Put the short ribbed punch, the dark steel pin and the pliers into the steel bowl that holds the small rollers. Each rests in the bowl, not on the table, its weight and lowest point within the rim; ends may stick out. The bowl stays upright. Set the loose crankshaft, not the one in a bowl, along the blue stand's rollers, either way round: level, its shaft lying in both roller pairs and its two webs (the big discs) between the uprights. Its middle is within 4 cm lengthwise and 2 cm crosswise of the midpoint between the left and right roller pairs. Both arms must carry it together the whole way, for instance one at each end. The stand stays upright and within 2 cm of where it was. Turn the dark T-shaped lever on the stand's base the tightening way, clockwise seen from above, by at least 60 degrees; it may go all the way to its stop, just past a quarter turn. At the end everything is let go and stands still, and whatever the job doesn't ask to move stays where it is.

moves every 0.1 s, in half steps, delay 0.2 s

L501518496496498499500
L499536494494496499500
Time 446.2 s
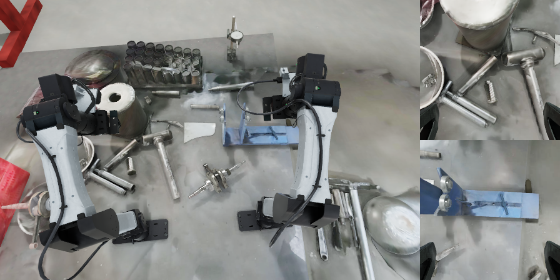C562 R548647355497588547600499508099 L408648343493588547599502512098

L501562488488492498488
L501572486488488498488
L501574486490486498493
L500546492496488499500
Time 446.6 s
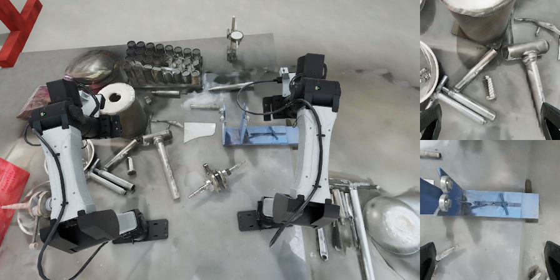C562 R548647355497588547600499508099 L409658341494592539599501514087

L499546494496488499490
L499550496496488499491
L501572488490486498495
L500554492492488498500
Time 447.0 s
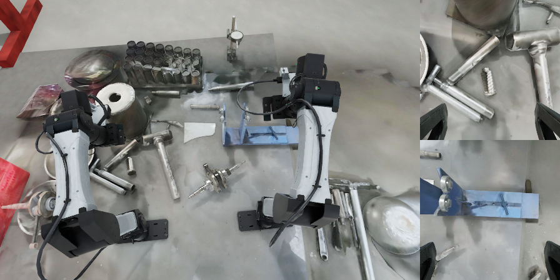C562 R548647355497588547600499508099 L409670339494595532598500519078

L499554494494488499490
L499558496494488499490
L500578490490486498495
L499556494492490498500
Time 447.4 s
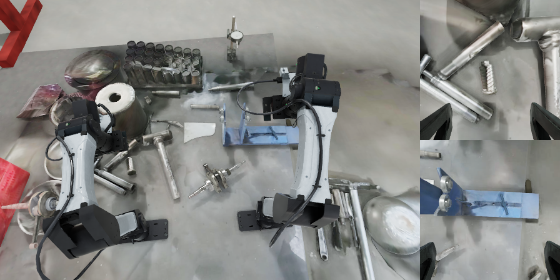C562 R548647355497588547600499508099 L409680337494596527597500523069

L498554498494490499492
L498554500494490499492
L500562492490488498500
L499552494490490498500
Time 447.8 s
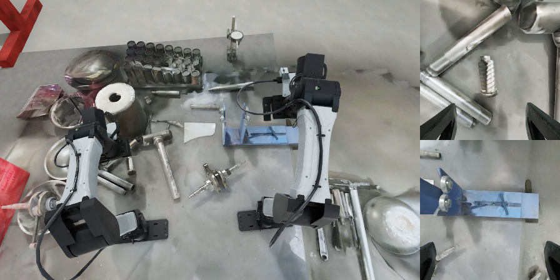C562 R548647355497588547600499508099 L409690336494597522596500528061

L498540500494492499500
L500532502496494499500
L500530498496496499500
L501528496496496499500
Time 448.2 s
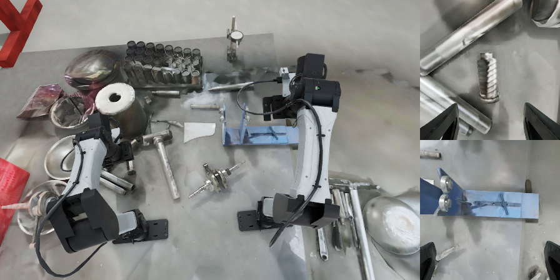C562 R548647355497588547600499508099 L409697335494598519595500531061

L501524496496496501500
L501520496494496501500
L500520498494496499500
L500522498
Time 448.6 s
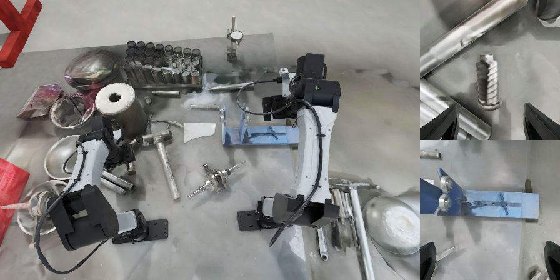C562 R548647355497588547600499508099 L409701335494598518595500532061

L501522494
L501516494
L501508494
L501506494
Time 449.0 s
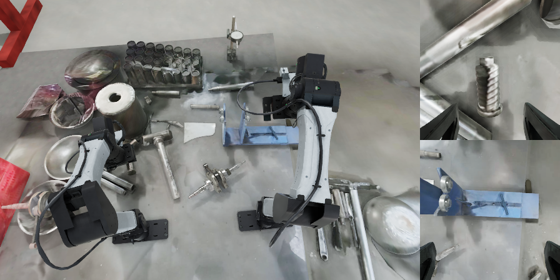C562 R548647355497588547600499508099 L409703336494598518595500532061

L502506492
L502506492
L502506490
L502506490
L502506490
L502504492
L502504492
L502504492
L502504492
L502504492
L501504494
L501504494
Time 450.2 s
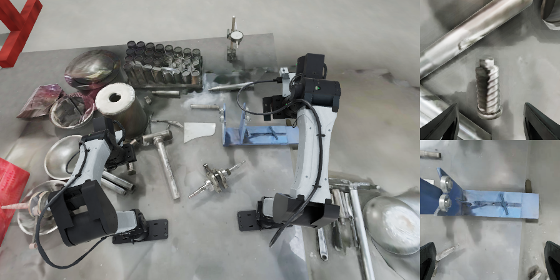C562 R548647355497588547600499508099 L409704336494598518594500533061

L501504494
L501502494
L501502494
L501502494
L501502494
L501502494
L501502494
L501516494
L499530496498498502500
L497552497498496502500
L493562505502494502500
L491560514504496501500
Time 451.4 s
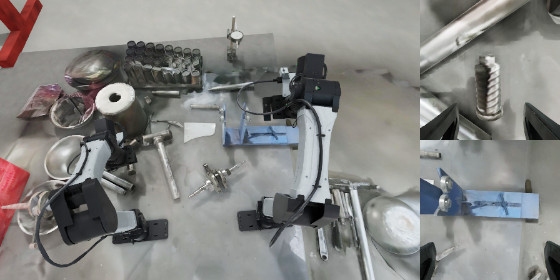C562 R548647355497588547600499508099 L409708334495599514594500534061

L490550520508496502500
L491534525509498504500
L491524523509498504500
L492512519507498504460
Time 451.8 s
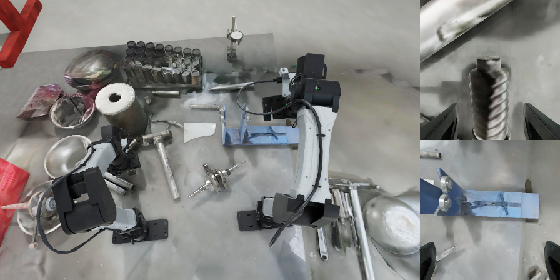C562 R548647355497588547600499508099 L409718334495599513594500535061

L493506513506498501460
L498502508504500501460
L499502506502500500468
L499502506502500500467
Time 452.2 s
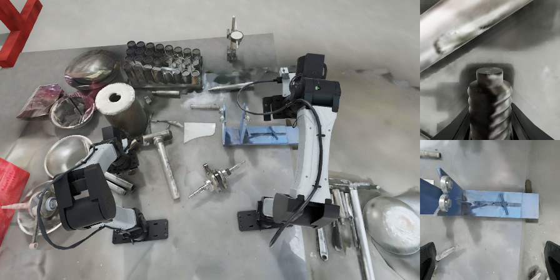C562 R548647355497588547600499508099 L408719336493599515593501536033

L499502506502500500467
L499486504
L499470504
L500434500
L500398500
L498386508508500502490
L498392512512500502490
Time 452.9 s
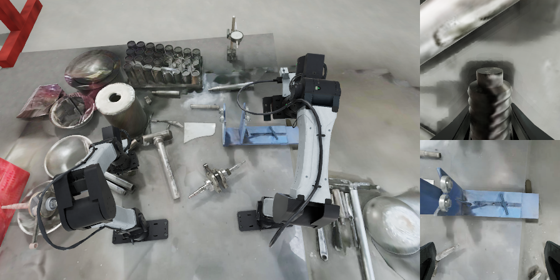C562 R548647355497588547600499508099 L409713334494599511593501536033

L499428506508500502490
L500458498
L500470500
L498468510508500502490
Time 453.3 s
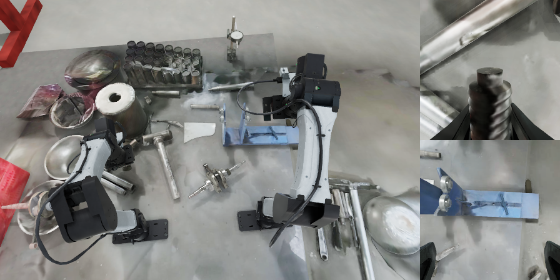C562 R548647355497588547600499508099 L409706334494599513593501536033

L497468516512500502490
L496468518512500502490
L496468520512500502490
L496468520514500503490
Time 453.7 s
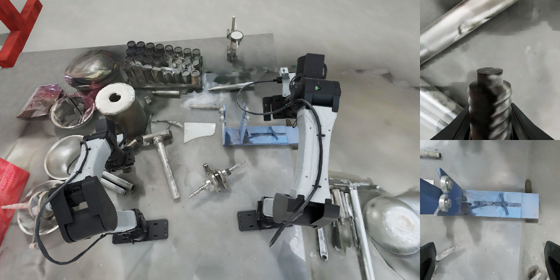C562 R548647355497588547600499508099 L409706333495599511593501536033

L496468520514500503490
L496468520514500503490
L496468520514500503490
L494468519514500503490
L494470519512500502490
L497476516510500502490
L498484512
L498488508
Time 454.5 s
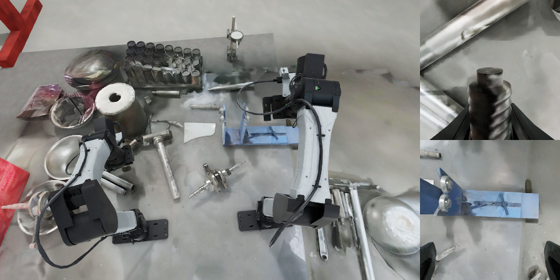C562 R548647355497588547600499508099 L408704334494599514593501536033

L498488508
L498488508
L498488508
L498488508
L496488507
L496490507
L499494506
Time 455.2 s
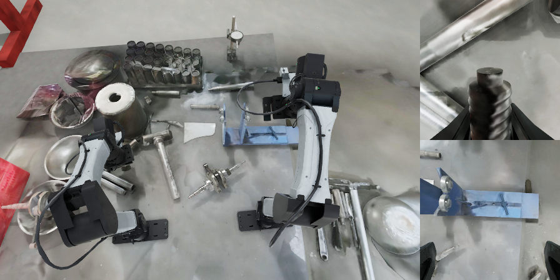C562 R548647355497588547600499508099 L408703334493599515593501536033

L499496504
L499496504
L499496504
L499496504
L499496504
L499496504
L499498504
hold
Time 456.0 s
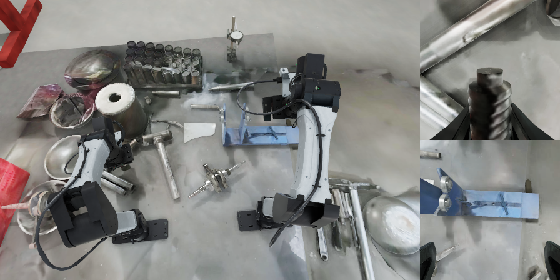C562 R548647355497588547600499508099 L408702335493599516593501536033

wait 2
L481490504
L462480506
L437474509500504500490
L423478508496508499490
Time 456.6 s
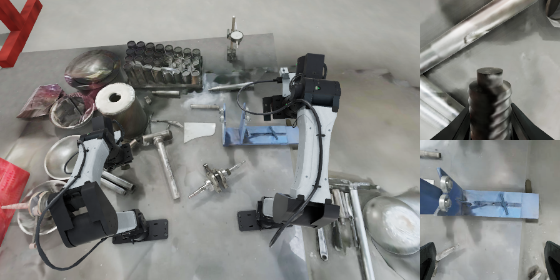C562 R548647355497588547600499508099 L406700335493598517593500537034

L421488506492512498490
L423496504493514496490
L426498503493514496490
L423500504495514495490
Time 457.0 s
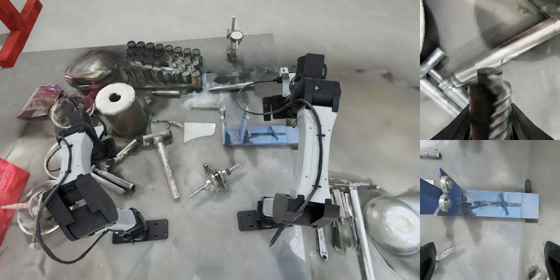C562 R548647355497588547600499508099 L390694338491598518592502538033

L423504506495514495490
L421506508495516495490
L423508508495516495490
L423516508497514493490
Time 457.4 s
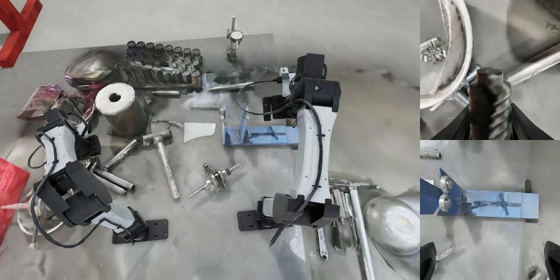C562 R548647355497588547600499508099 L377692339491598517593503536033

L423524508497514493490
L433528506497512493490
L437542507497512493490
L439550509497512493490
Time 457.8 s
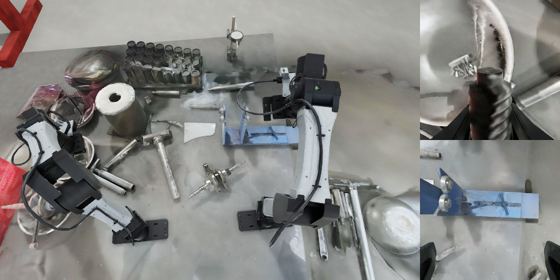C562 R548647355497588547600499508099 L363693341491598516594503534033

L451548508499512494490
L451556508501510494490
L451560510501510494490
L459552512503508497490
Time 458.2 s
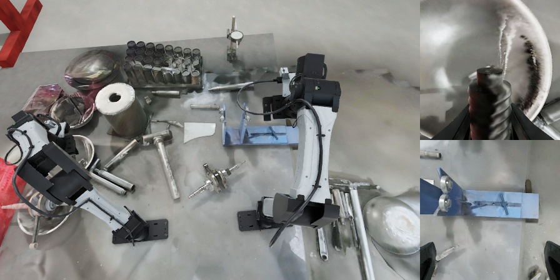C562 R548647355497588547600499508099 L354699341493599514595503531033

L471560510503508497490
L486560507503506497490
L495562505503506497490
L500568500501504494490
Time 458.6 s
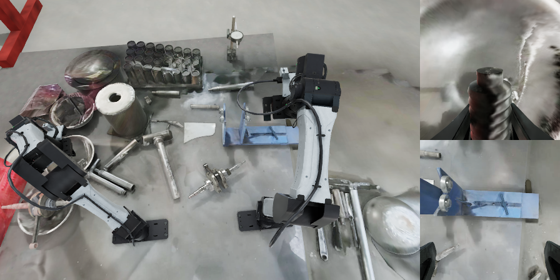C562 R548647355497588547600499508099 L348705343492599515596503529033

L505568495500504492490
L505560495500504492490
L503554497502504492490
L505550495500504492490
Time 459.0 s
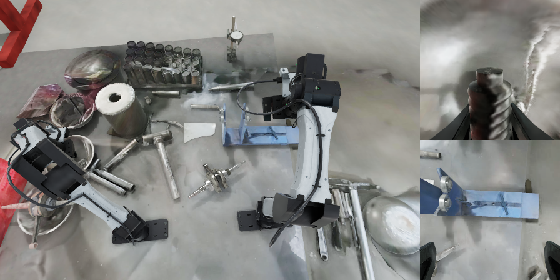C562 R548647355497588547600499508099 L347710343492598516596504528033

L507552495500502492490
L511542494500502492490
L512532492498502491490
L512526492498502491490
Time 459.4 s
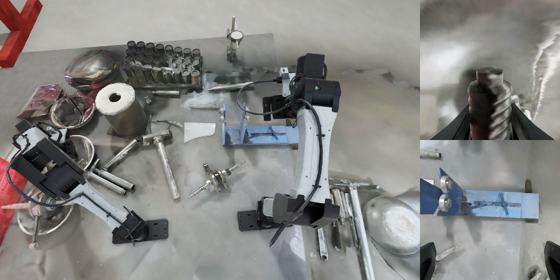C562 R548647355497588547600499508099 L346713344491598516596504528033

L512526492500502492490
L512526492500502492490
L512526492500502492490
L512526492500502492490
L512526492500502492490
L512524492498502491490
L507520495497502493490
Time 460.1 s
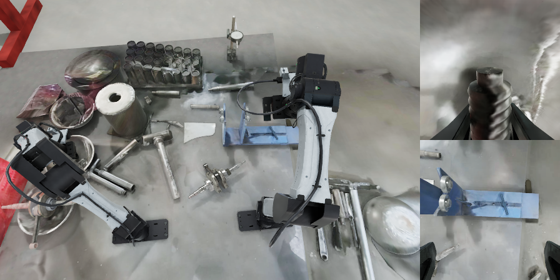C562 R548647355497588547600499508099 L347714343493598517596502528033

L504514499
L504508499
L502504498
L502502498
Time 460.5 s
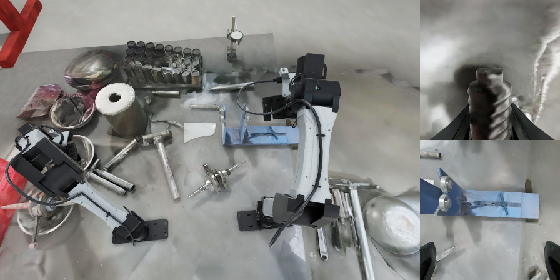C562 R548647355497588547600499508099 L348715343494599516596501527033

L502502498
L502502498
L504504499
L502502498
L502502498
L502504498
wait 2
L502502498500500500527
L502504498500500500527
L502502498500500500524
L505504495
L508504493
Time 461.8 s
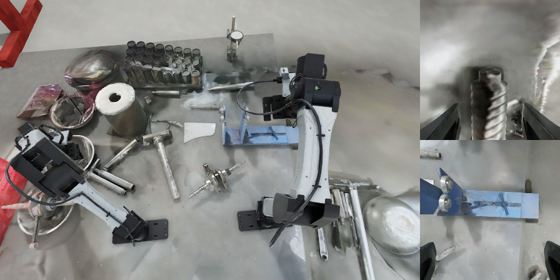C562 R548647355497588547600499508099 L347715344493598518596502527059

L508504493
L508504493
L508488491
L508470490
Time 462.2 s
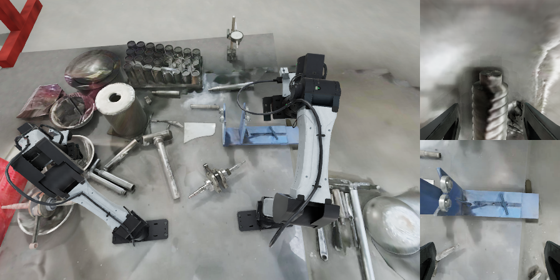C562 R548647355497588547600499508099 L347715344493598518596502527059

L521434486499504496500
L534400483501506496500
L561386480505514497500
L589392476508520493500
L605420475506526491500
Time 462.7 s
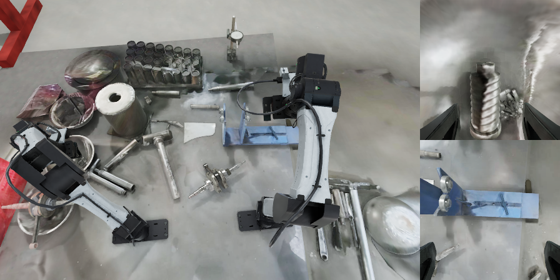C562 R548647355497588547600499508099 L349705343494598520597501525059

L614450473501526486500
L609472480499526484500
L606480484501526484500
L607480486503526486500
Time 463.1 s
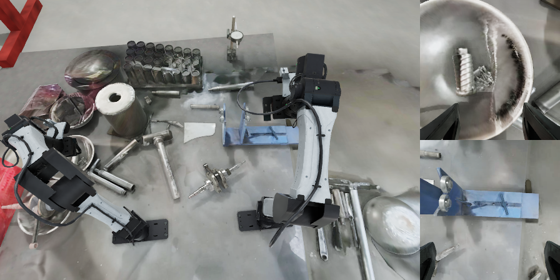C562 R548647355497588547600499508099 L362692340497596526599499514059

L613478487505528487500
L586484492504522491500
L583490495504522491500
L588494498504522489500
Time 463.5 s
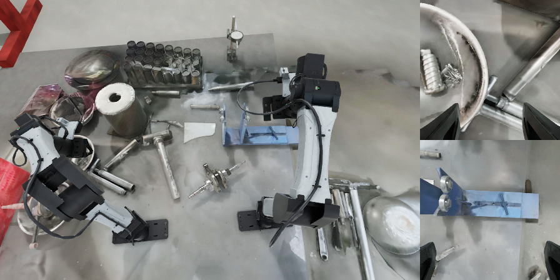C562 R548647355497588547600499508099 L375687339504595531600495502059

L604494502504526489500
L609490509506528489500
L606492512508528490500
L603496514507526487500
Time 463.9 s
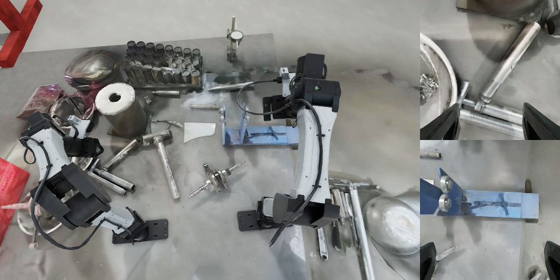C562 R548647355497588547600499508099 L389685342511593535599493488059

L600502519507524487500
L597502527508524490500
L596504531508522490500
L567502520506514493500
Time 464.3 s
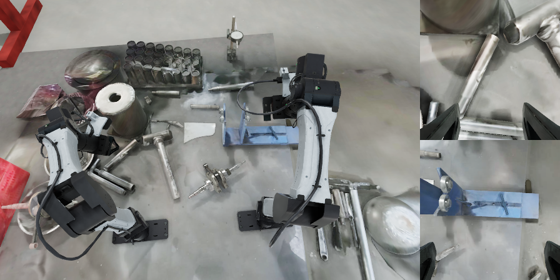C562 R548647355497588547600499508099 L403685345520591536596489474059

L564504524506514493500
L569504529508514491500
L584508536508518491500
L568508527506514491500
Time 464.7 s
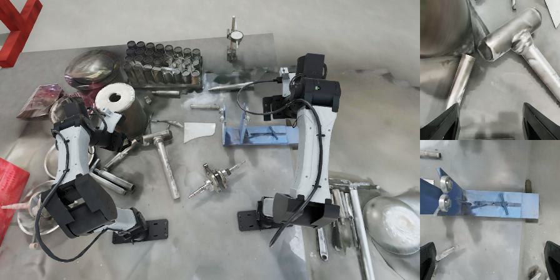C562 R548647355497588547600499508099 L413685350525589538593489464059

L564508528506514491500
L569510533506514491500
L584516538506520491500
L568518529502514492500
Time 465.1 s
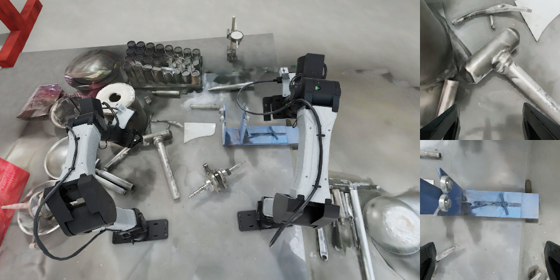C562 R548647355497588547600499508099 L423684355531586540588489454059

L563520530502514492500
L569518533502514492500
L582518540504520491500
L567514533504516493500
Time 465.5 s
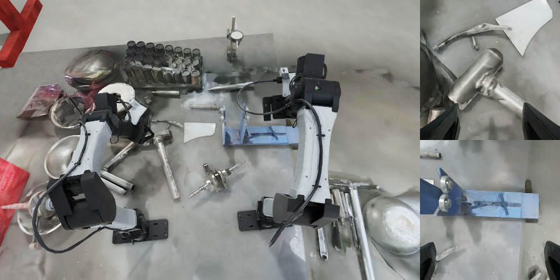C562 R548647355497588547600499508099 L434685360538584540583489445059

L562506538508514493500
L568498545509516494500
L583498552512520492500
L565502540508516493500
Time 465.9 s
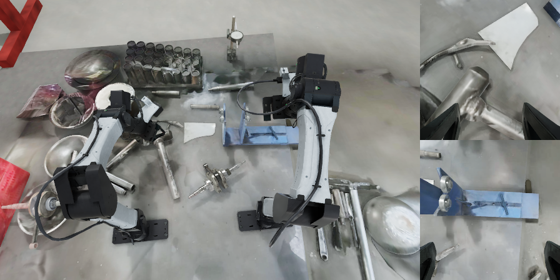C562 R548647355497588547600499508099 L444687364544582538577488437059

L563506542508516491500
L566506547510518492500
L578506555512522492500
L579512562512526490500
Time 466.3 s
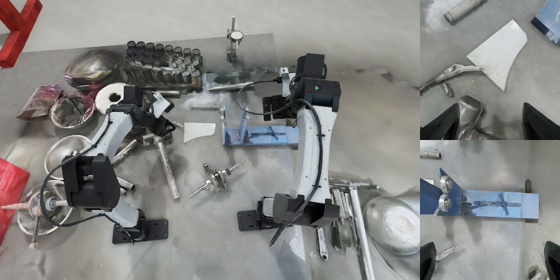C562 R548647355497588547600499508099 L454688371550579537570489429059

L572516566514528491500
L558518562514526493500
L552524564514528493500
L547528567516530493500
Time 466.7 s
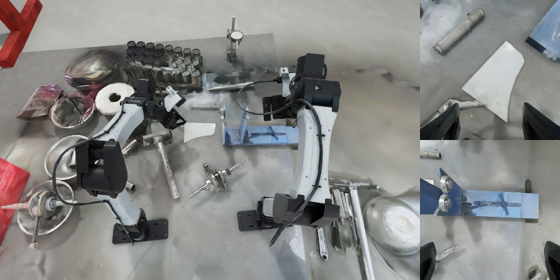C562 R548647355497588547600499508099 L464690381557575534561490421059

L540528562514528493500
L532538560514528493500
L526544561512530492500
L521546564512530492500
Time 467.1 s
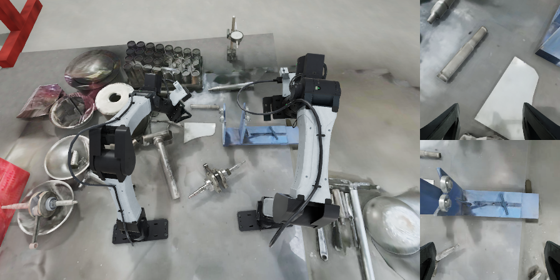C562 R548647355497588547600499508099 L468695391563571532551494414059

L514558558510528492500
L504566550506524493500
L499566543503522495500
L502552527501518496500
